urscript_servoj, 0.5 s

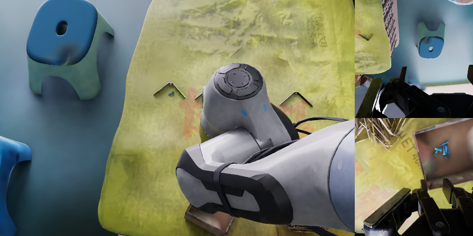R joints 31 5 2 -145 3 150 -22, 378 -54 69, -3 1 -100, -80 60 3, 30. L joints 4 -63 7 -158 2 125 8, 349 361 394, 48 -1 -88, 1 100 -1, 88. Camera 70 3 950, 43 3 -90, 7 -100 0
servoj([0.5485, 0.0837, 0.0284, -2.5394, 0.0516, 2.6168, -0.3902]) # right
rq_move(168) # right
servoj([0.0691, -1.0937, 0.1262, -2.7600, 0.0294, 2.1755, 0.1439]) # left
rq_move(0) # left

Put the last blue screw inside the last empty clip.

servoj([0.5844, -0.0320, 0.0670, -2.6647, 0.0078, 2.6394, -0.4761]) # right
rq_move(167) # right
